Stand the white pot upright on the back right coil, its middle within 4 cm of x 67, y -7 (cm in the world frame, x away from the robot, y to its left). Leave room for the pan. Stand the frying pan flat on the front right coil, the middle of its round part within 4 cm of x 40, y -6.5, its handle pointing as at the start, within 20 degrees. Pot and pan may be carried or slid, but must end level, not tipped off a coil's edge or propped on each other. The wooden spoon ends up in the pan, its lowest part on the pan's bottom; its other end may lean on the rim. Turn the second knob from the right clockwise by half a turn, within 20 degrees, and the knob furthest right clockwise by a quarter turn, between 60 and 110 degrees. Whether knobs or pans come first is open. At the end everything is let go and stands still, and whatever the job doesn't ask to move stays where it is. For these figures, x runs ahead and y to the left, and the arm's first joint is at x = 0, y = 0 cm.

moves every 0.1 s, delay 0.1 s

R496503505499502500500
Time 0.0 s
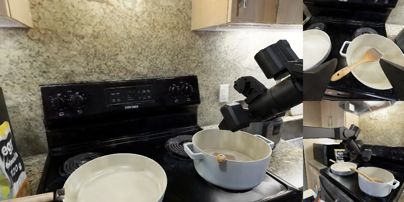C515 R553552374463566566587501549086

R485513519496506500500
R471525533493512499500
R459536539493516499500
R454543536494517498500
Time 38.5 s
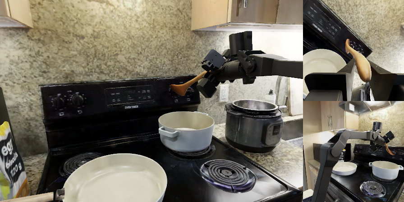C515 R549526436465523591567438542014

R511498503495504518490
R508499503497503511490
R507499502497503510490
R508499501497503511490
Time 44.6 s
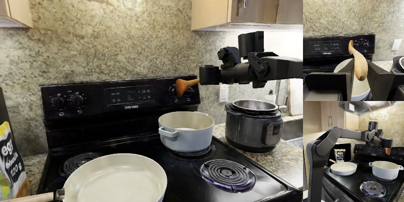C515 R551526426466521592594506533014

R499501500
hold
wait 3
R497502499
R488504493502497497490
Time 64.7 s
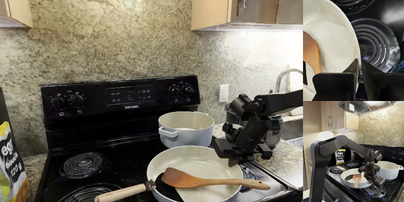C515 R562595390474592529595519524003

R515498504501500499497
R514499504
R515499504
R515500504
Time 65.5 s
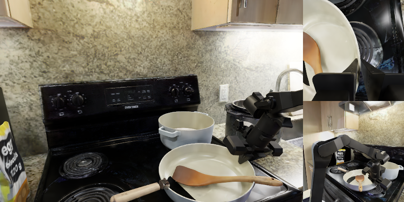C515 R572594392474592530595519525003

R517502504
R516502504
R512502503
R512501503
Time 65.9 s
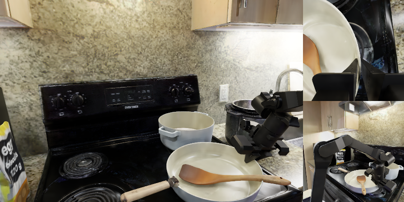C515 R578594394474592530595519525004

R515502504
R516503503
R516503504
R510502503
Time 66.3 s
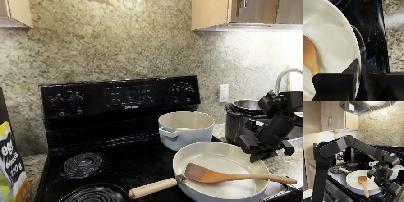C515 R583595395474592530595519525004

R510502503
R511502503
R514502503
R512502503
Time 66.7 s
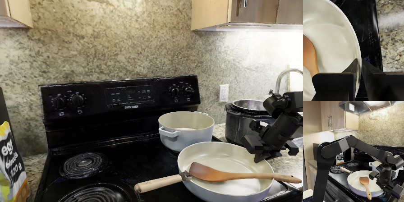C515 R588596396474592530595519524004

R509500503
R508501503
R509500503
R509501502
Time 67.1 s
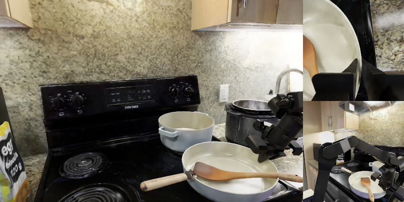C515 R591596396474592530595519524004

R508501502
R507501502
R506500503
R506500503
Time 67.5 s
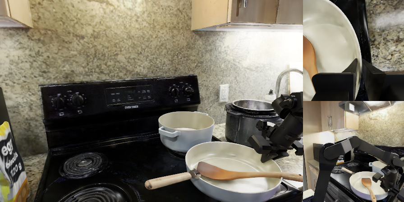C515 R593596397474592530595519524004

R504500501
R504500501
R505501502
R505500502
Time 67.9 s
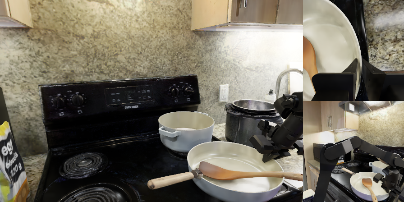C515 R595597397474592530595519524004

R506500502
R506501502
R505500502
R505500502
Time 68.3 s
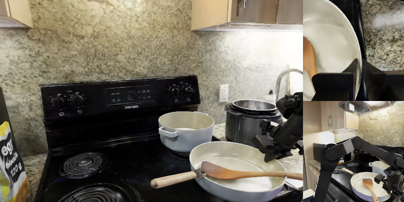C515 R597597398474592530595519524004

R505500502
R505499502
R503500501
hold
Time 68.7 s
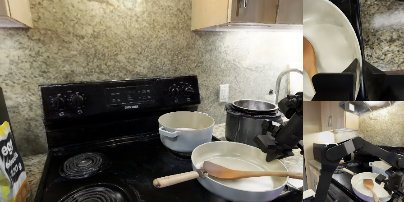C515 R598597398474592530595519524004

hold
hold
R501500501500500499531
R500499501500500499531
R500500501501500499525
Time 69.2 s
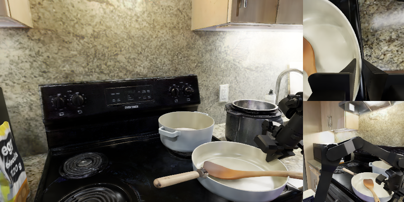C515 R599597398475592530595518524020

hold
hold
hold
hold
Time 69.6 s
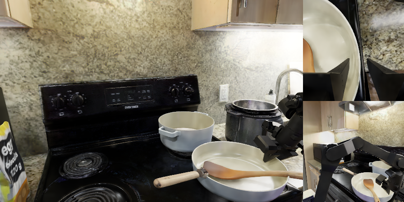C515 R599597399476592530595517524035

hold
R500493499500500500540
R502488498500500500540
R502485498500500500537
R501485498500500500515
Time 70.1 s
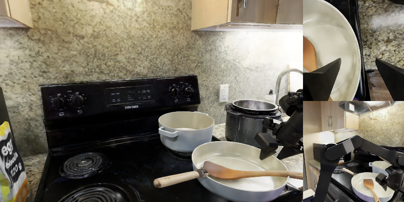C515 R599593398475592530595518524082

R501486497
R502486498
R501485498
R501488498
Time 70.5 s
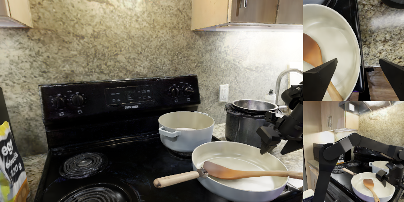C515 R600588397475592530595518524085

R501487498
R502487497
R502485497
R502485498
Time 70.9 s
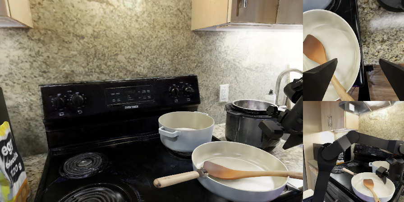C515 R601583397475592530595518524085

R501485498
R501485498
R501486498
R501489498
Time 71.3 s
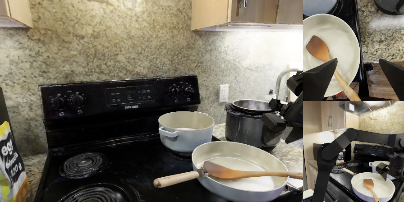C515 R601577396475592530595518524085

R500495499
hold
hold
hold
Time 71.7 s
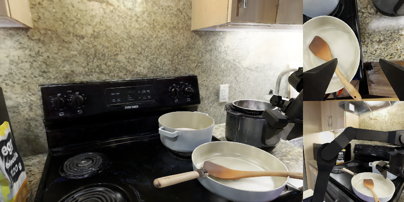C515 R601574396476592530595518524085

hold
hold
hold
hold
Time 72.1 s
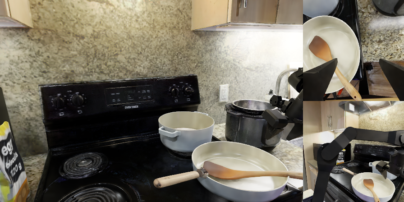C515 R601574396475592530595518524085

hold
hold
hold
hold
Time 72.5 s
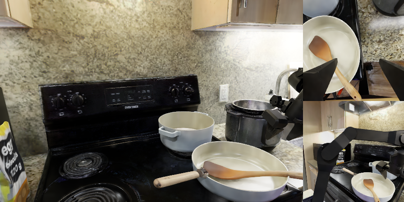C515 R601575396475592530595518524085

hold
hold
hold
hold
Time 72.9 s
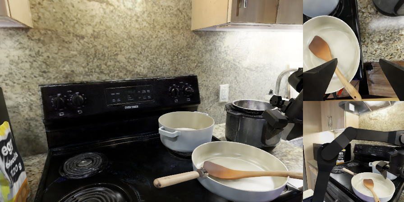C515 R601575396475592530595518524085

done
